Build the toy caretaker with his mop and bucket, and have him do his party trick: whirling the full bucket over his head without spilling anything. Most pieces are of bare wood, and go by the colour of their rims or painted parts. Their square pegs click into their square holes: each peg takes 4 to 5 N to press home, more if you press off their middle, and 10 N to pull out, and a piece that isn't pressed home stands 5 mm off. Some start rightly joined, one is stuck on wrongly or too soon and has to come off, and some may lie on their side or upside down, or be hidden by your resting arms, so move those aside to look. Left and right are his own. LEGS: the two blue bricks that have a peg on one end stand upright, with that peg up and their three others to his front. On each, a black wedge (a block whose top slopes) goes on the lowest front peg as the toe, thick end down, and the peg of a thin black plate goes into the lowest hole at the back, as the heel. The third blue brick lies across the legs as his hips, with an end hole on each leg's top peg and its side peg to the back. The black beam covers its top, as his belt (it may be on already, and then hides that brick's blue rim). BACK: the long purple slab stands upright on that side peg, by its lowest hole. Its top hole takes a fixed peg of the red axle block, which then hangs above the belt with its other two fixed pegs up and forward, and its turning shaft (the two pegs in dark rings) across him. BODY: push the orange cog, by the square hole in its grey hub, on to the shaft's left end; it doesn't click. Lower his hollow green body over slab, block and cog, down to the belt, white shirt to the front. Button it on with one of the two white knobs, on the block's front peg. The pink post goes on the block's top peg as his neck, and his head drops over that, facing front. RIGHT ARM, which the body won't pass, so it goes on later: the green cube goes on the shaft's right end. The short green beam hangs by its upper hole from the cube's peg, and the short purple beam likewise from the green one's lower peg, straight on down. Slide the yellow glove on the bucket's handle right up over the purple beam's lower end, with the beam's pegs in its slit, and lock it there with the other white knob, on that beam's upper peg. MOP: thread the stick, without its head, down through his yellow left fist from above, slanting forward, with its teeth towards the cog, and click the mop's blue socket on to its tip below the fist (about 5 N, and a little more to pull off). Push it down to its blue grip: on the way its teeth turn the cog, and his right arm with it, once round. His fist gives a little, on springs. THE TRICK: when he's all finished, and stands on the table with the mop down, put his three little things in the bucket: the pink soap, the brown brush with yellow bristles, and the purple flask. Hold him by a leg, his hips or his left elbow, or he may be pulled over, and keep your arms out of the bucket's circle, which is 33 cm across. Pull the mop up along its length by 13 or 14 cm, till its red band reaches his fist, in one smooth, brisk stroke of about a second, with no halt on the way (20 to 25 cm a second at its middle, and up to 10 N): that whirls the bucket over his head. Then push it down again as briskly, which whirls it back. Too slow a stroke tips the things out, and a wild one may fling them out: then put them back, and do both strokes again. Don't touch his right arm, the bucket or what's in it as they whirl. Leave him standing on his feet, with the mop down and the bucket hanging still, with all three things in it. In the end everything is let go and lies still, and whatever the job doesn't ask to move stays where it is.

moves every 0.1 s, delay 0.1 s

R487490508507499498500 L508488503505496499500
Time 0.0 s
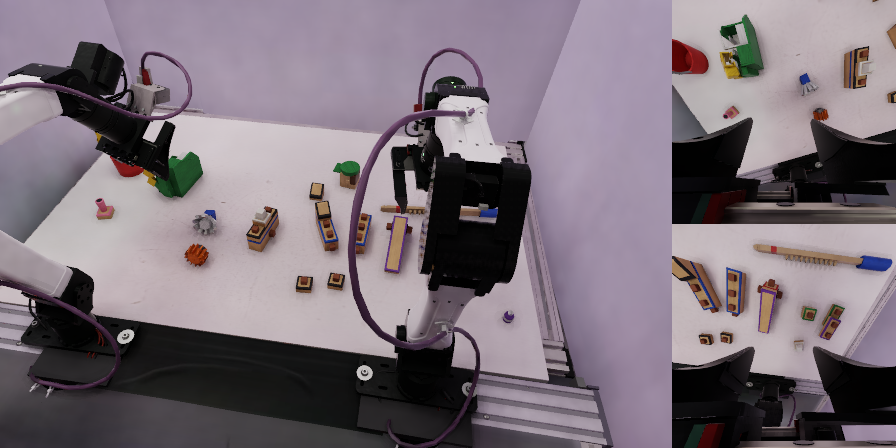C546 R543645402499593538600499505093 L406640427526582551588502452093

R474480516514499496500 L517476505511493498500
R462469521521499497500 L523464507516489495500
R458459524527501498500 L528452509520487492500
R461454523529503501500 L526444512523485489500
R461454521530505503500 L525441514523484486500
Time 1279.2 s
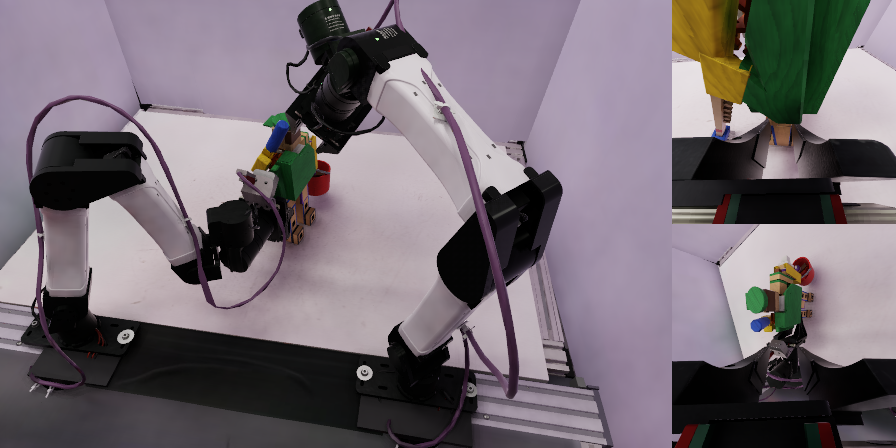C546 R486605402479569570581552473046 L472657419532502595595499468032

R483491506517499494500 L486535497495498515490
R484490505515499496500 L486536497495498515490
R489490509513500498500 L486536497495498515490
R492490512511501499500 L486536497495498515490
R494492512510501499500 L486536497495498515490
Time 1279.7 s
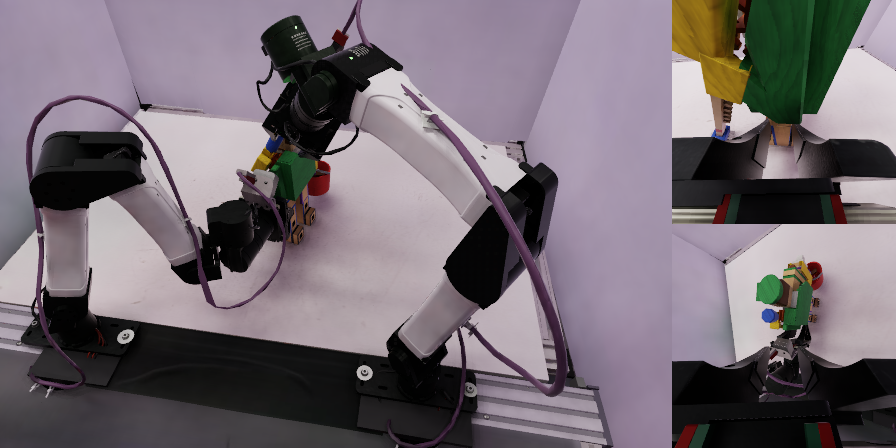C546 R480607402481563575585549481046 L472657419532502595595499468032

R494494512508501499500 L486536497495498515490
R492497511507500499500 L486536497495498515490
R492498511507500499500 L486536497495498515490
R492499510506500499500 L486536496495498515490
R494497509506500499500 L486536497495498515490
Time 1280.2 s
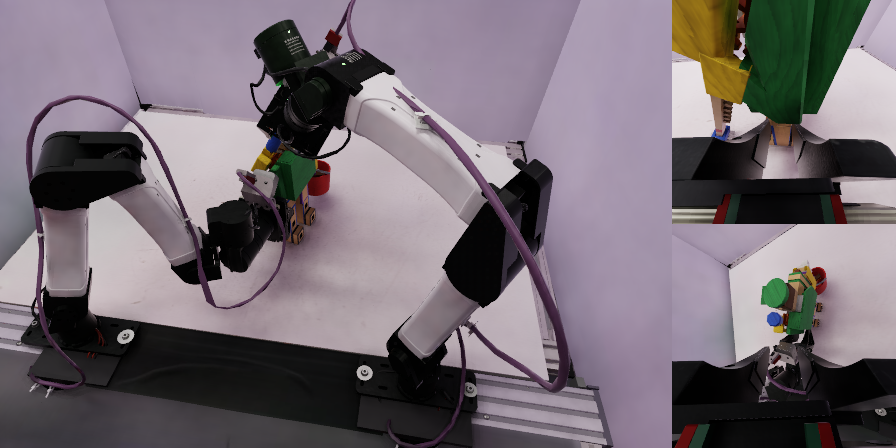C546 R477608404481560577585549482046 L472657419532502595595499468032

R496494508506501499500 L486536497495498515490
R498494507506501499500 L486536497495498515490
R499494506505501499500 L486536496495498515490
R499495506505500500500 L486536497495498515490
R499495506504500500500 L486536497495498515490
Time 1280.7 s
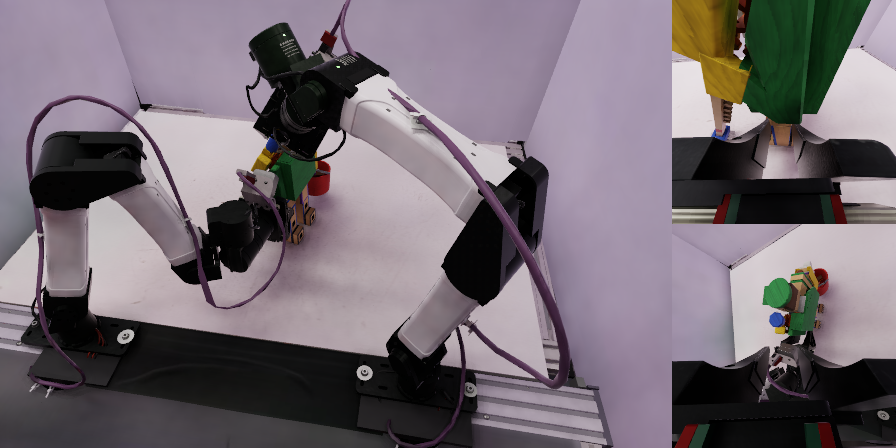C546 R476608404481559578585549483046 L472657419532502595595499468032

R499495506504500500500 L486536497495498515490
R500493506504500500500 L486536497495498515490
R500493506504500500500 L486536497495498515490
R500493506504500500500 L486536497495498515490
R499493505504500500500 L486536497495498515490
R499493505504500500500 L486536497495498515490
R499494505504500500500 L486536496495498515490
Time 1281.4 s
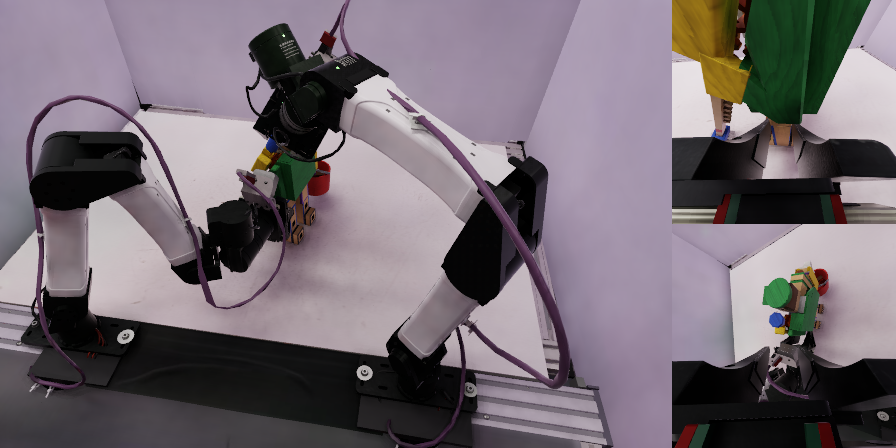C546 R476608405481559578585549484046 L472657419532502595595499468032

R500494505504501500500 L486536497495498515490
R500494505504501500500 L486536497495498515490
R500495505503501500500 L486536497495498515490
R500495504503501500500 L486536497495498515490
R500495504503501500500 L486536497495498515490
R500495504503501500500 L486536497495498515490
R500494504503501500500 L486536497495498515490
R500495504503501500500 L486536497495498515490
R500495504503501500500 L486536497495498515490
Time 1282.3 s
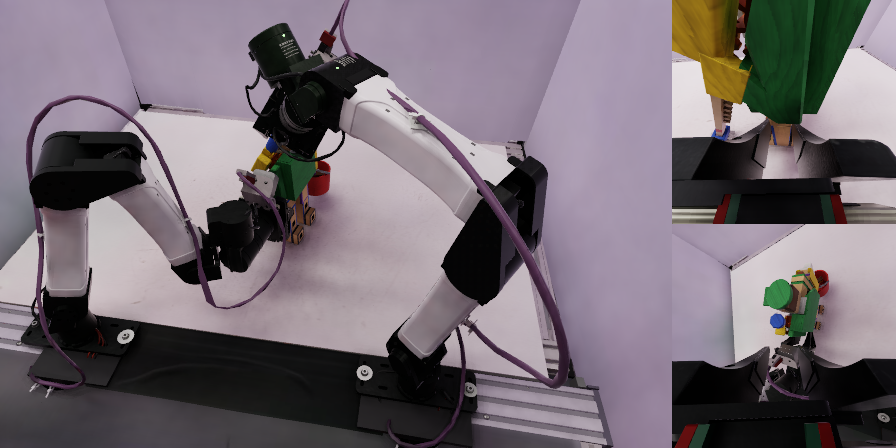C546 R476608405482559579586549484046 L472657419532502595595499468032

R500494503503500500500 L486536497495498515490
R500495503503500500500 L486536497495498515490
R500495503 L486536496495498515490
R498497507502503501500 L487536497495498515490
R497499511501506502500 L486536497495498515490
R495502517500510502500 L486536497495498515490
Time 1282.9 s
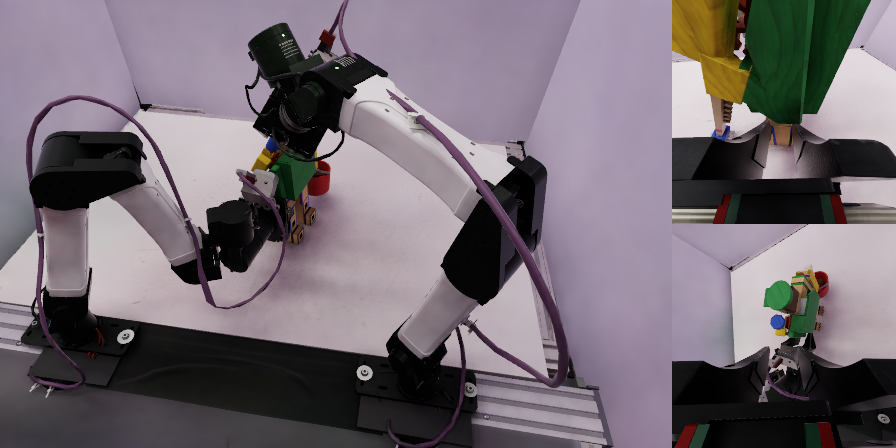C546 R476608406483559579586548483046 L472657419532502595595499468032

R494502521500512504500 L486536497495498515490
R495499523501512505500 L486536497495498515490
R498496521502510505500 L486536497495498515490
R499493519503509505500 L486536497495498515490
R500490518504508506500 L486536497495498515490
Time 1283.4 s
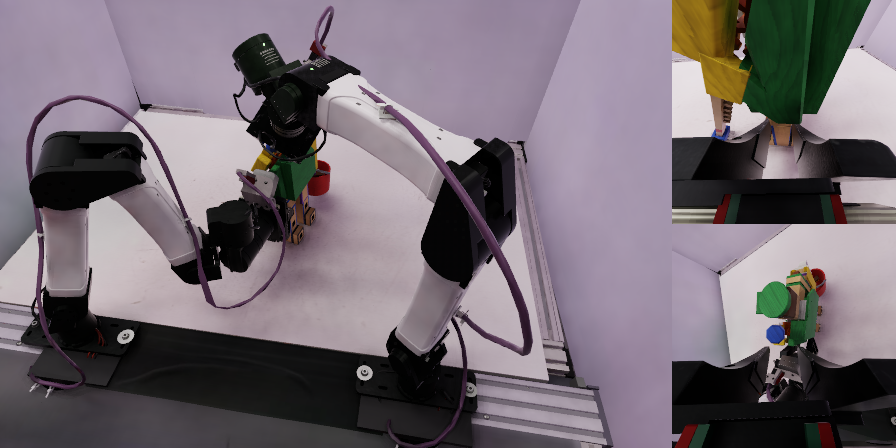C546 R473615411490563577585546474046 L472657419532502595595499468032

R501488516505507505500 L486536497495498515490
R502488515505506505494 L486536497495498515490
R502489515504505505494 L486536497495498515490
R502491515504505504495 L486536497495498515490
R502492514503504504500 L486536496495498515490
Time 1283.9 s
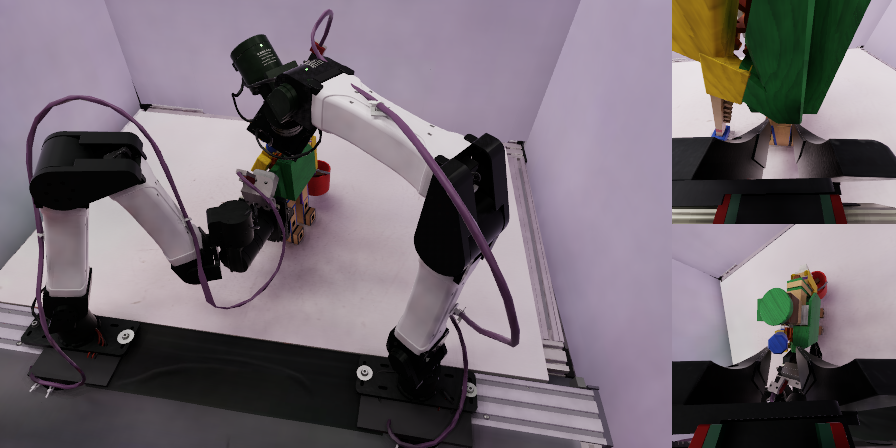C546 R473616414492562578583547471040 L472657419532502595595499468032

R502492510503503504469 L486536497495498515490
R504491508504503504469 L486536497495498515490
R504491506503503504478 L486536497495498515490
R505493505502503503489 L486536496495498515490
R505493505502503502489 L486536497495498515490
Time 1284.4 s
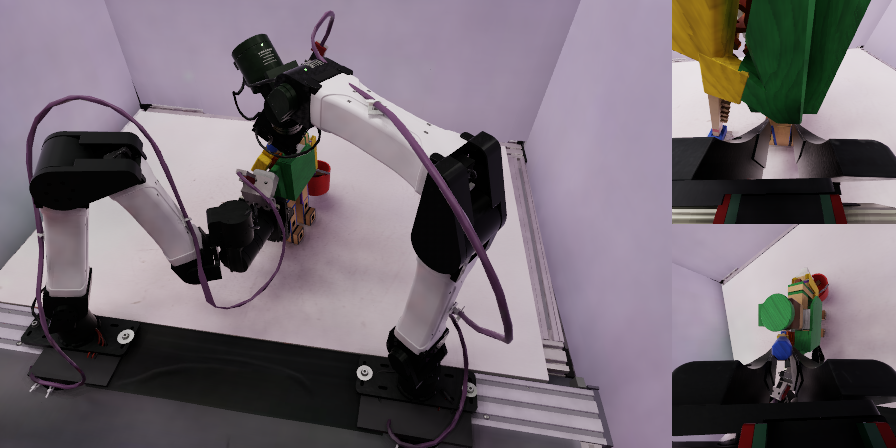C546 R473616416492561579582549471022 L472657419532502595595499468032

R505493505503502502489 L486536497495498515490
R505493505503502502490 L486536497495498515490
R505492505503502503490 L486536497495498515490
R505493505502503503490 L486536497495498515490
R505493505502503502490 L486536497495498515490
R505493504502502502490 L486536497495498515490
R505493505503502502490 L486536497495498515490
R505492504503502502490 L486536497495498515490
R505493505502503502490 L486536497495498515490
R505493505502503502490 L486536497495498515490
R505492504503502503490 L486536497495498515490
R505492505503502503490 L486536496495498515490
R505493505502503502490 L486536496495498515490
R505493504502502502490 L486536497495498515490
R505492504502502502490 L486536497495498515490
R505492504502502502490 L486536497495498515490
R505492504502503502490 L486536497495498515490
R505492504502502502490 L486536497495498515490
R505492504502502503490 L486536497495498515490
R505493504502502502490 L486536497495498515490
R505492504502502502490 L486536497495498515490
R505492504502502502490 L486536497495498515490
R503493507505503505490 L486536496495498515490
R500494509508503507490 L486536496495498515490
R513475504509504506490 L486536497495498515490
R527455498509505505490 L486536497495498515490
R536439491505504503490 L486536497495498515490
R544424484503502502490 L486536497495498515490
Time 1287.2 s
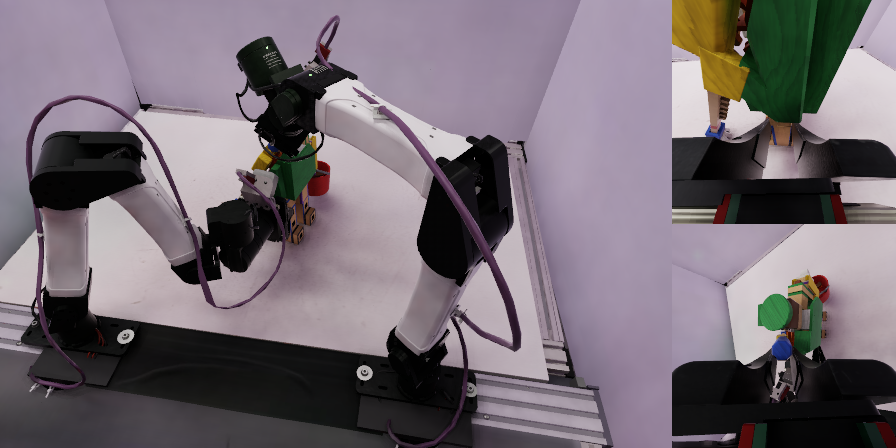C546 R474614415491559580581551471021 L472657419532502595595499468032

R540438477495498499490 L486536497495498515490
R533460470488493496490 L486536497495497515490
R525470476491494497490 L486536497495497515490
R518477483494496498490 L486536497495497515490
R514482489497498499490 L485536498495497515490
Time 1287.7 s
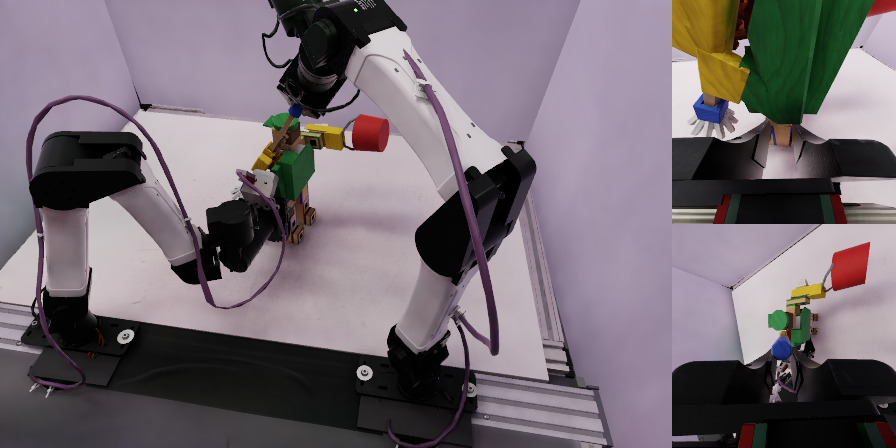C546 R485593411490561579581551471022 L472657419533502594595499467032

R512480492500499500490 L485536498495497515490
R510484494502500501490 L485536498495497515490
R508486496503500502490 L486536497495497515490
R506490498502500502490 L486536497495497515490
R505491498 L486536497495497515490
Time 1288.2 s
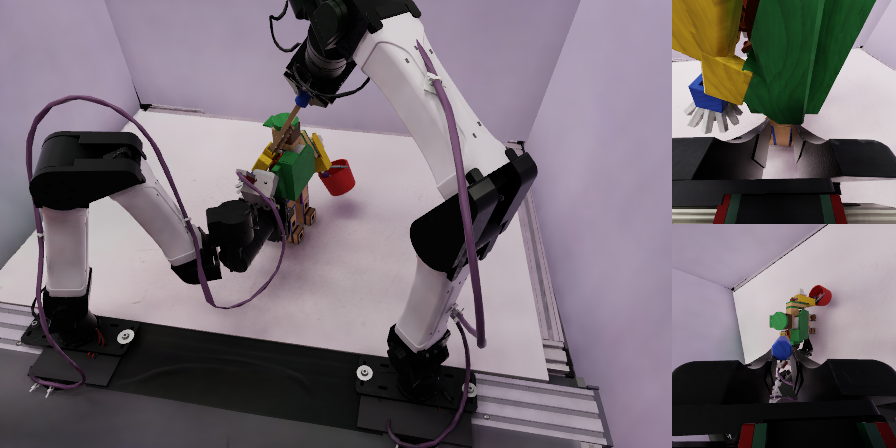C546 R488589410490561579581551470022 L472657419533502594595499467032

R505491498 L485536498495497515490
R505490498 L485536498495497515490
R505490498 L485536498495497515490
R505490498 L486536498495497515490
R505490498 L486536497495497515490
R505490498 L486536497495497515490
R504491498 L486536498495497515490
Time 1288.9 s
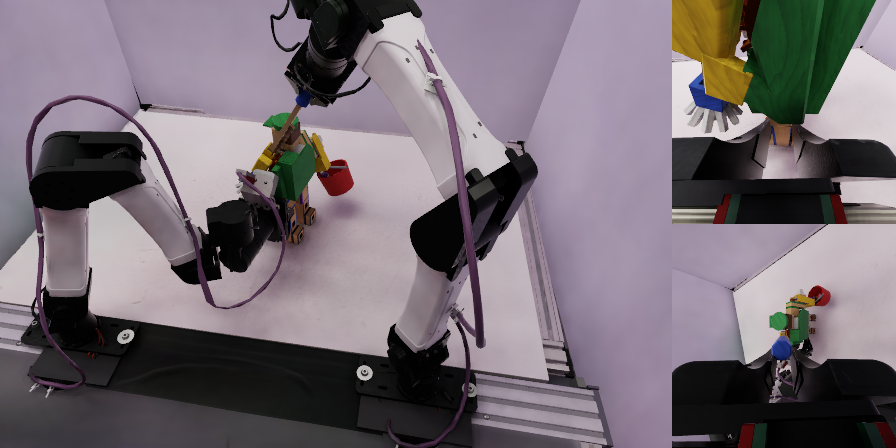C546 R488588410490561579581551470022 L472657419533502594595499467032

R503493498 L485536498495497515490
R501494498 L485536498495497515490
R501495498 L486536497495497515490
R501495498 L486536497495497515490
R501494498 L486536498495497515490
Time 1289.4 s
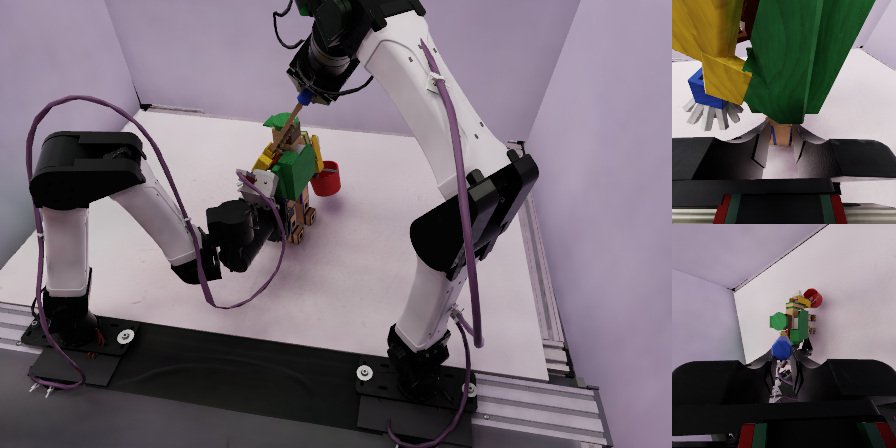C546 R489588409490561579580551470022 L472657419533502594595499467032

R501495498 L485536498495497515490
R501494498 L485536498495497515490
R501495498 L486536498495497515490
R501495498 L486536498495497515490
R501495498 L486536497495497515490
R501494498 L486536497495497515490
R501495498 L486536497495497515490
R501495498 L485536498495497515490
R501495499 L485536498495497515490
R501495499 L485536498495497515490
R500496499 L485536498495497515490
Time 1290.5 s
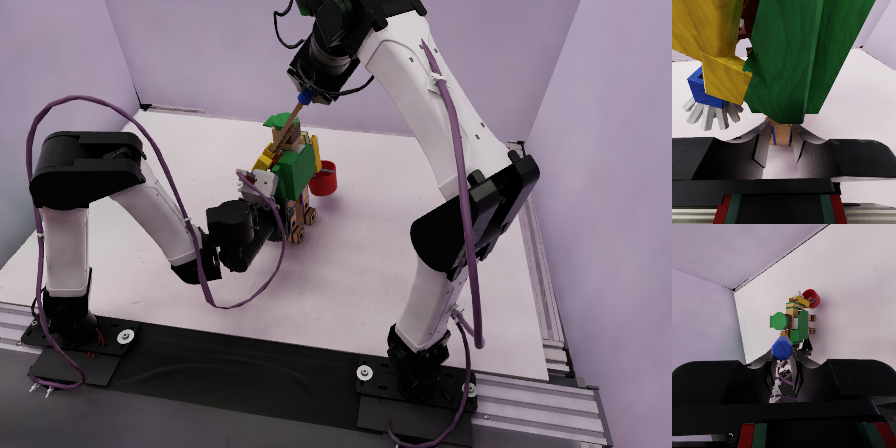C546 R489588409490561579581551471022 L472657419533502594595499467032

R500496499 L486536498495497515490
R498497500 L486536497495497515490
R496499501 L486536497495497515490
R481529501495496500490 L486536497495497515490
R466560501488493498490 L485536498495497515490
R463560510494496500490 L485536498495497515490
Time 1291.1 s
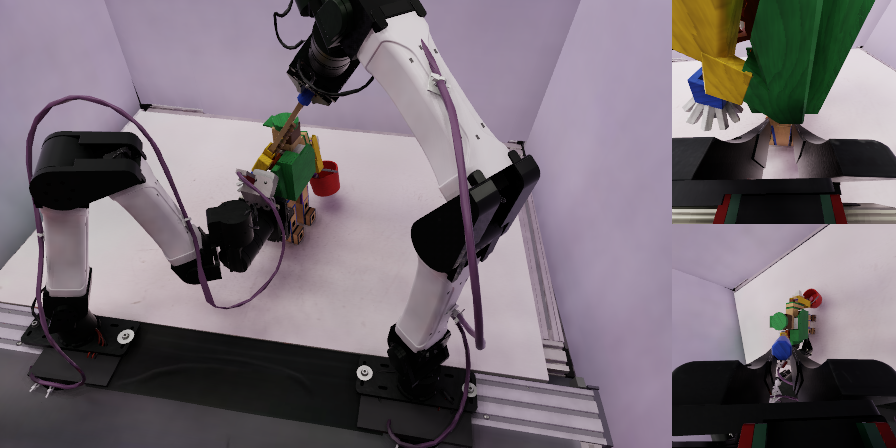C546 R488590410489561579580552471022 L472657419533502595595499467032

R462551516500499502490 L485536498495497515490
R470531521509504505490 L486536498495497515490
R477511524516508508490 L486536497495497515490
R482510521515508507490 L486536497495497515490
R484512518512508506490 L486536498495497515490
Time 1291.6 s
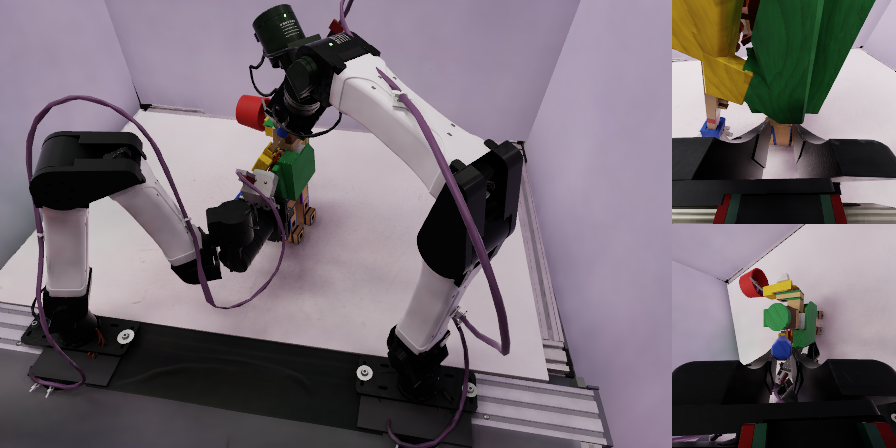C546 R478608414488561578581551472022 L472657419533502595595499467032

R487515513507506504490 L485536498495497515490
R488519508503504502490 L485536498495497515490
R491517503500502500490 L486536497495497515490
R493518499497500499490 L486536497495497515490
R494515499497500499490 L486536498495497515490
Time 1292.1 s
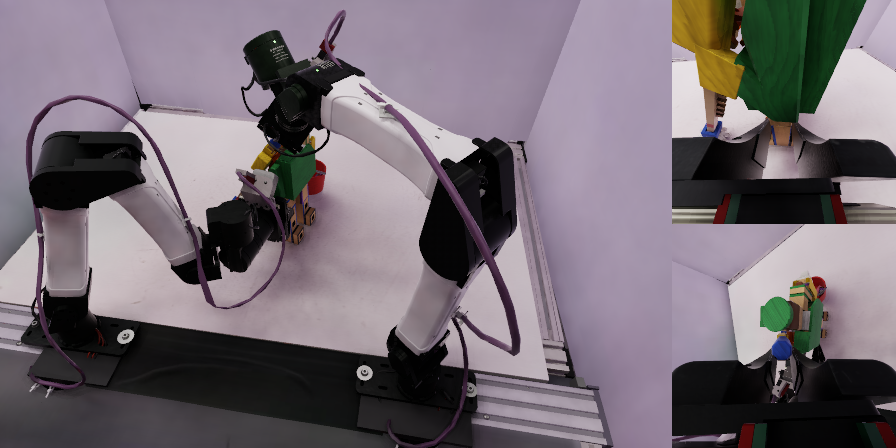C546 R474614416488559580581552473022 L472657419533502595595499467032

R495515499497501499490 L485536498495497515490
R495514499497501499490 L485536498495497515490
R495514499497501499490 L486536498495497515490
R495514499497501499490 L486536498495497515490
R495513498497500499490 L486536497495497515490
